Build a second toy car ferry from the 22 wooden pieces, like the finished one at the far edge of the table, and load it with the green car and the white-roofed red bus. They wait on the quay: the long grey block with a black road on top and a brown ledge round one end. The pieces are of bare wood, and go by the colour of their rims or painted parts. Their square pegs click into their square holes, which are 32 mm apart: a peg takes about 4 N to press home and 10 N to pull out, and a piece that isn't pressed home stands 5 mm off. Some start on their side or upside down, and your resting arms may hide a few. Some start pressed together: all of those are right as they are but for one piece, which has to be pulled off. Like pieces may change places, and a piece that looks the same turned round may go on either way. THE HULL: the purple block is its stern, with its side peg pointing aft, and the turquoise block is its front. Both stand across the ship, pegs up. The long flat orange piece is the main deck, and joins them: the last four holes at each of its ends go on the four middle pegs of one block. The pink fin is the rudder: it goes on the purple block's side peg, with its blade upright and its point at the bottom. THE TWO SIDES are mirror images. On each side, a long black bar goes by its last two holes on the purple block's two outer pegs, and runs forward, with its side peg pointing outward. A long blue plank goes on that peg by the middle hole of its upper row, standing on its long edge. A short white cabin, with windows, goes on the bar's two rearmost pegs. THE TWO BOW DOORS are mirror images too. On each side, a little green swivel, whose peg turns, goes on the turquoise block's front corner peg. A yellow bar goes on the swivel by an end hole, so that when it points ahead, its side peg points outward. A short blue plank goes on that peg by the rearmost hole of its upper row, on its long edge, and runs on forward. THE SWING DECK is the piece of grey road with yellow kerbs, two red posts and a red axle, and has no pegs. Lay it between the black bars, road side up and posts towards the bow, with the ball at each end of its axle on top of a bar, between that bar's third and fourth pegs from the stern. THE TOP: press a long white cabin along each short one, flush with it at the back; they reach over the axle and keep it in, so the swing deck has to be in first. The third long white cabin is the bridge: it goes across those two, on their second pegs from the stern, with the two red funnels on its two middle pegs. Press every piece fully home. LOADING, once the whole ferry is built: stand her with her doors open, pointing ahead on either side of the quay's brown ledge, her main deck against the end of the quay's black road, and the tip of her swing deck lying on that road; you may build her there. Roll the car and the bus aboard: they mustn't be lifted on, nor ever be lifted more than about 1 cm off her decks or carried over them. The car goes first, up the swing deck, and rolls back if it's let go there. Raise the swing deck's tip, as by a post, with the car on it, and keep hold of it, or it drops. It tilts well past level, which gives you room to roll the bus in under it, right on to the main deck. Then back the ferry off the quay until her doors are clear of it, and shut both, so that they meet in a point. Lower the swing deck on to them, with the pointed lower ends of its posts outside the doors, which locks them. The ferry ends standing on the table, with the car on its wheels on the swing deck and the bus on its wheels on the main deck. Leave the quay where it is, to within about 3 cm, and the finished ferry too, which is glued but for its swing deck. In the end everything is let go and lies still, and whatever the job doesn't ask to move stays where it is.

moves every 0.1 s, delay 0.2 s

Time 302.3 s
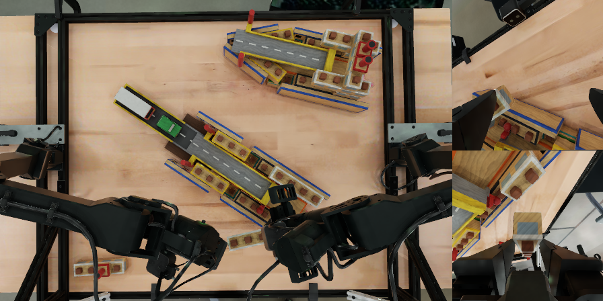C589 R530673209454586478509480402031 L494670207532583455411543516079

R511503504514534504490 L535503524475472512500
R508497502514532509490 L534502527474473512500
R506494498513528516490 L531502531473474512500
R505493495512524521490 L530501533473475513500
R503506496507513515490 L522501529478481511500
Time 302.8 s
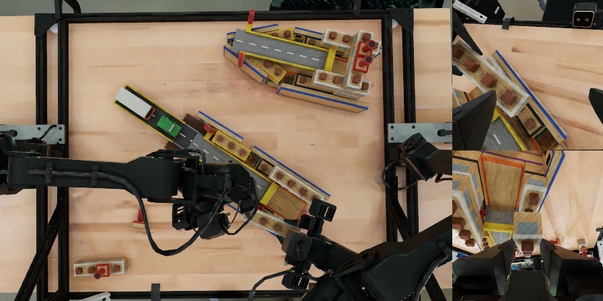C589 R536675211447580528455501411031 L511671219545567441413519455079

R501518499503504505490 L516500524482486508500
R500516501 L508500512491493504500
R500506500 L503500503497498501500
hold
hold
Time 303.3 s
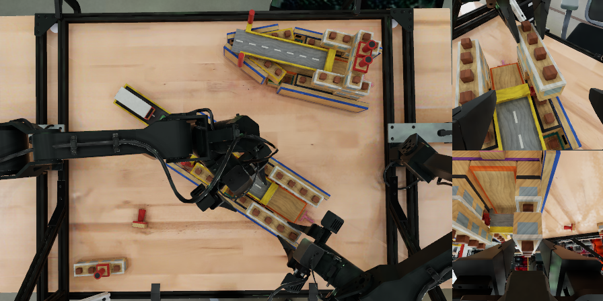C589 R536679210441570539446500416031 L518672228551557436424496435079

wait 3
R500502499
R501503498
R501504499
R501506500499501500490
R501507499499500499490
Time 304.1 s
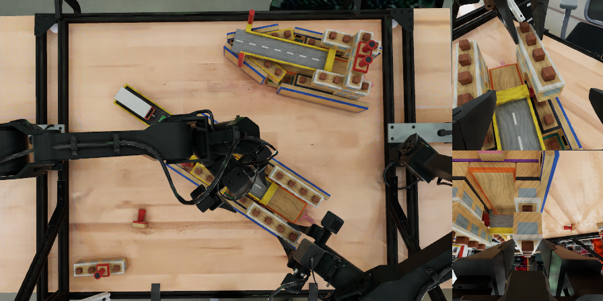C589 R537679209440570539446500416031 L518672228552557436424496436079

R501507498499500498490
R501504499
R501504500500500498490
R502507499
R502507499
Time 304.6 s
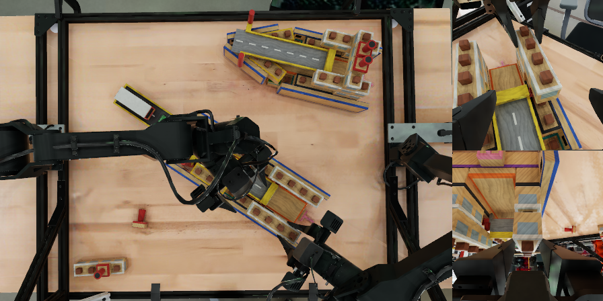C589 R537681210441571539445500416031 L518672228552557436424496436079

R502506500500500498490
R502507499
R502508499500499497490
R503508500500499497490
R503507500
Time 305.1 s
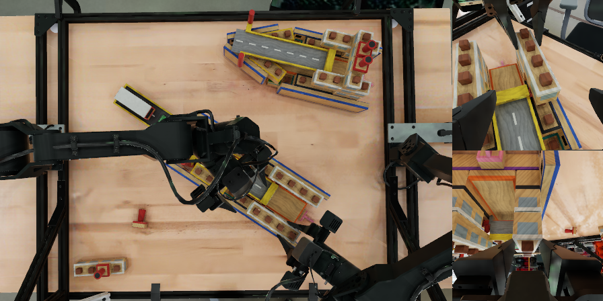C589 R537682210441571539445501417032 L518672228552557436424496436079

R504509499500500497490
R504510499500500496490
R503510499500499496490
R504511499500499496490
R500500500500500500490
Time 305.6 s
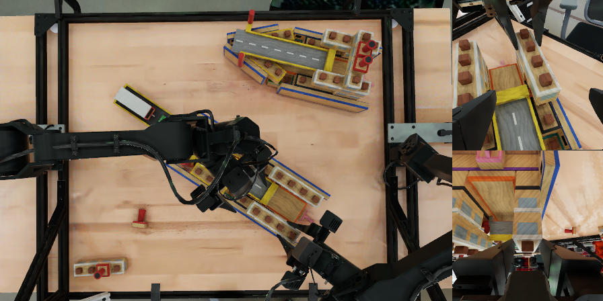C589 R537682210441571539445500416031 L518672228552557436424496436079

hold
R501504499
R501504499
R501502501501500499490 L495496489499499507480
R500499503501500501490 L490493477497498514480
R499500501500500501523 L479499461496496523488
R500501501501500500523 L471507453497495529500
R509491494500500499521 L464515451500494532500
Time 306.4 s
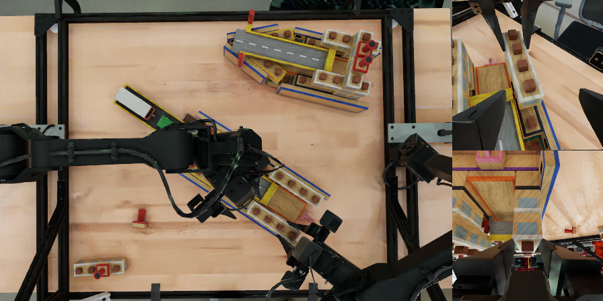C589 R537682210441571538445500416033 L514670220543562435427481434060

R517480489500500499505 L461520454501494532500
R518474508496498497500 L458524459504492532500
R514473531494497495500 L455523461506492531500
R511477547492494496500 L452521465510492529500
R513481550491492498500 L448520466512492529500
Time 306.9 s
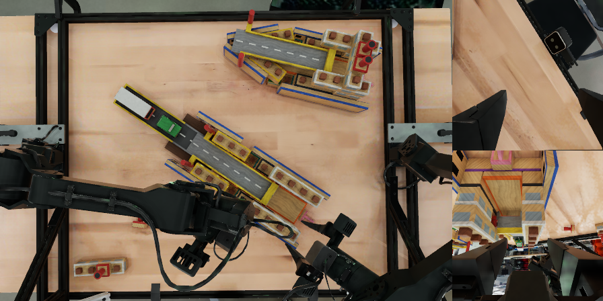C589 R542673213443575534447498415054 L494679197511580441456451425060

R517485551492488502500 L445519472516491527500
R520486549493486505500 L443517476518490526500
R526488546497483512500 L440516482521490523500
R530489544500481518500 L439515485523490521500
R529492537509480525500 L442520492526490518500
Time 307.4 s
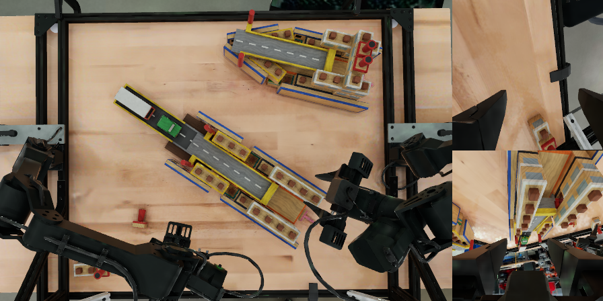C589 R551665238435575511465484408054 L466688183479591464490461408060

R528493530515481529500 L444524495527491515500
R521497520519486526500 L458524499521494510500
R514498513519491522500 L471522502515496506500
R506499505511495512500 L487513502507498502500
R502501503504499504500 L496505501
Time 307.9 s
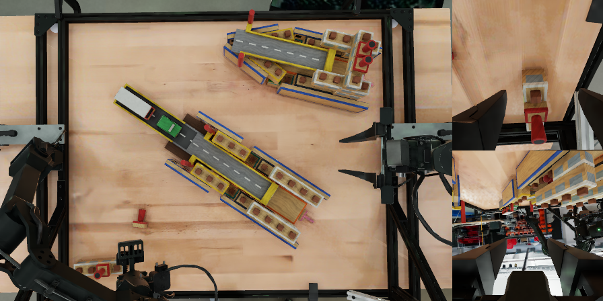C589 R562662252407538501498498400054 L443697180461592495507497400060

hold
hold
hold
hold
L497509500
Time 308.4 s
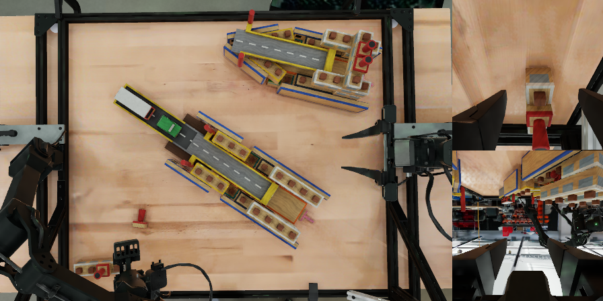C589 R563662253406534500500500400054 L442699180461592497508500400060

L492517499
L490523500
L490523500
L492519499
L494516500
L496509500
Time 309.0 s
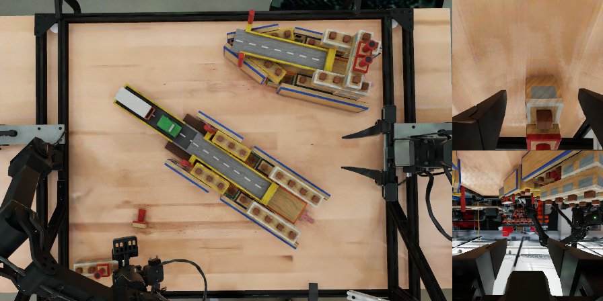C589 R563662253406534500500500400054 L438708180462592497507500400060

L498503501
L499500500501500501460
L499500500500500501460
L500500500500500500460
L500500500500500500469
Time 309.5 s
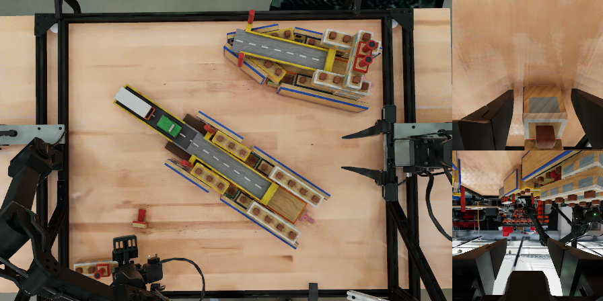C589 R563662253406534500500500400054 L437710180461592497507500400032

L500500500500500501469
L500500500500500501469
hold
hold
hold
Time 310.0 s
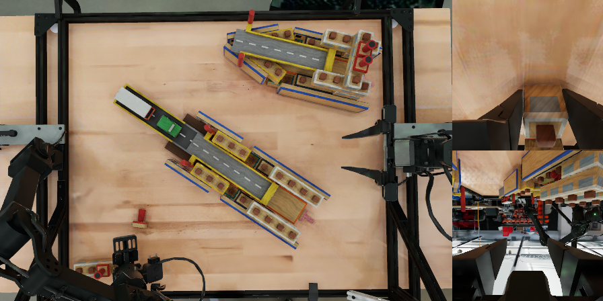C589 R563662253406534500500500400054 L437710180461592497507500400032

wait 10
L500486501
L501473501500499499490
L521468507501487495490
L538473513503477492490
L550476521504469490490
L553478524504466490490
L553478529503465489490
